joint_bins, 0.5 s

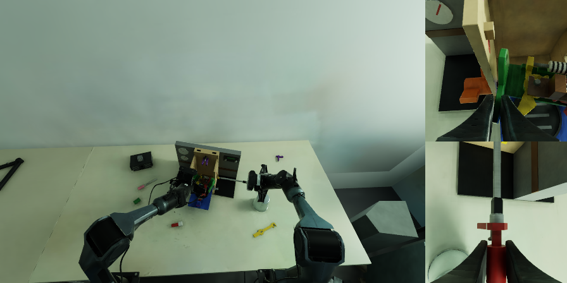R joints -4 93 -58 32 42 -108, 369 -257 143, 41 31 -86, 91 -21 36, 17. L joints -42 108 -66 54 25 -69, 396 39 125, 68 -14 -72, -29 -95 -9, 9. Camera -54 -41 936, 66 -3 -75, -3 -100 1

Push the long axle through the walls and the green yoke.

129 137 114 127 132 132 0 129 128 128 127 127 129 0
